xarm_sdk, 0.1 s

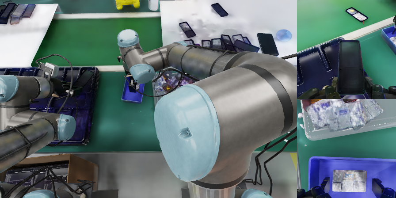R 530 66 21, 0 0 -100, -99 11 0, 78. L 466 329 108, 51 -25 -83, -44 -90 0, 52. Camera 69 -7 756, 46 1 -89, -1 -100 -1
right.set_servo_cartesian([529.9, 65.8, 20.9, 179.8, 0.0, -96.5])
right.set_gripper_position(753)
left.set_servo_cartesian([466.3, 328.6, 107.8, 179.8, -34.4, -25.7])
left.set_gripper_position(500)

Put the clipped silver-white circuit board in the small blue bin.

right.set_servo_cartesian([523.6, 55.7, 84.1, 179.9, 0.1, -97.7])
right.set_gripper_position(765)
left.set_servo_cartesian([504.4, 391.4, 107.8, 179.5, -35.0, 0.2])
left.set_gripper_position(117)
